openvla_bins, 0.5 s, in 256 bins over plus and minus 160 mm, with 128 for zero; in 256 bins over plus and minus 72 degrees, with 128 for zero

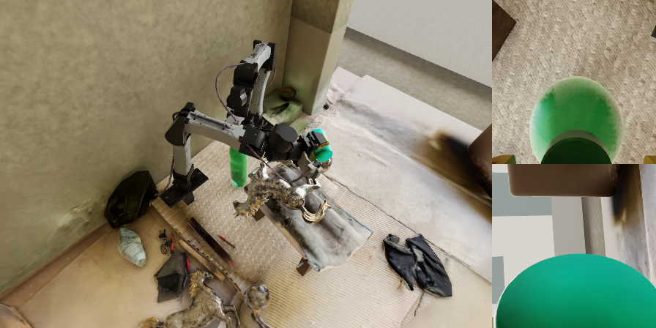R 248 -44 930, 94 -4 34, -23 68 70, 63. L -34 -113 1127, -14 86 50, -94 -27 20, 54. Camera 1197, 0 -60 -80

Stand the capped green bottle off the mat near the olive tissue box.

128 128 128 128 128 128 61 128 127 128 128 128 128 0
